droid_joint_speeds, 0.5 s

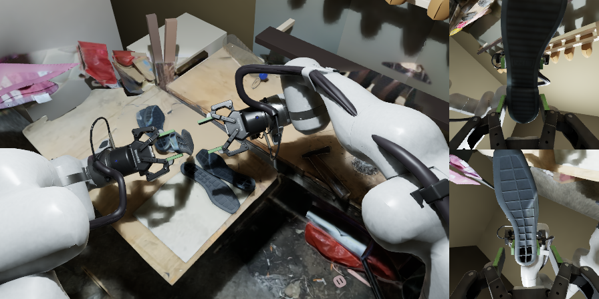R joints 17 25 0 -105 83 101 24, 535 119 294, -23 95 -21, -83 -30 -47, 73. L joints 29 12 -9 -137 -89 78 -4, 497 192 321, 22 -95 21, 86 29 42, 54. Camera -29 80 1087, 55 -1 -83, -3 -100 0

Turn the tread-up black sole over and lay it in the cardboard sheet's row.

[0.03, 0.01, 0.03, 0.01, 0.01, 0.06, 0.01, 0.15, 0.00, 0.00, 0.00, 0.00, 0.00, -0.01, 0.00, 0.84]
